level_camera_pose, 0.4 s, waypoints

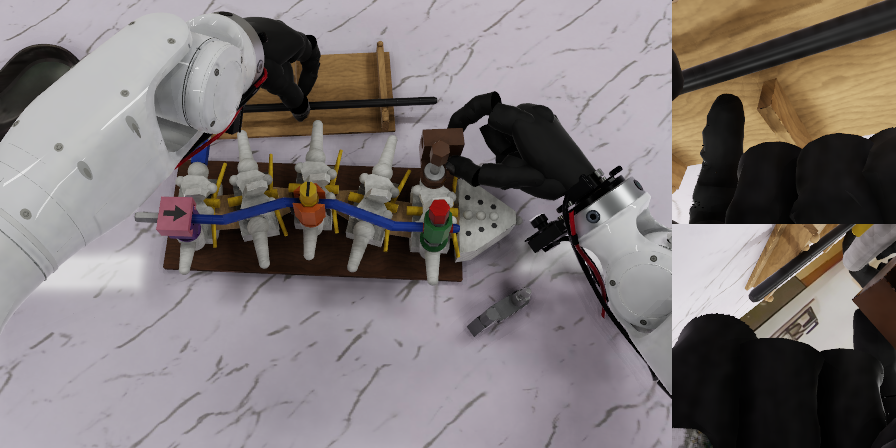R 114 612 321, -99 14 3, -3 3 -100, 17, tips -11 -129 205, -5 -150 197, -24 -125 103, -9 -127 94, 10 -120 89. L -54 661 410, 51 82 -27, -4 33 94, 24, tips -4 143 195, 1 167 188, -15 136 94, 0 135 82, 16 126 79. Camera 700, -2 93 36, 100 2 0
R529653330401514503497503400017t500500500i500500500m500500500r500500500l500500500 L487665353551582473496533594024t500500500i500500500m500500500r500500500l500500500

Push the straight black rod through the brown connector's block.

R529653330401514503497503400000 L487667352551581473496534594000t509510493i505490493
